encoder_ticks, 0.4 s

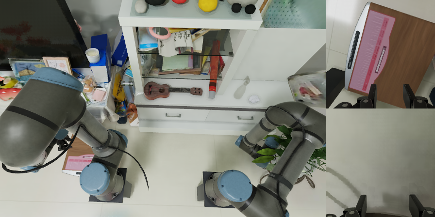R joints -127 -169 -110 7 72 -129, 223 -715 35, -20 -20 -96, 98 0 -21, 60. L joints -14 -98 -143 -38 89 -33, 207 544 399, -2 -12 -99, 94 32 -6, 40. Camera -87 2 1426, 47 2 -88, 4 -100 0
600,122,796,2130,2867,585,60,1885,935,422,1621,3066,1668,40

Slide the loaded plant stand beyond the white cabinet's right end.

568,123,835,2104,2863,552,60,1885,935,422,1621,3066,1668,40
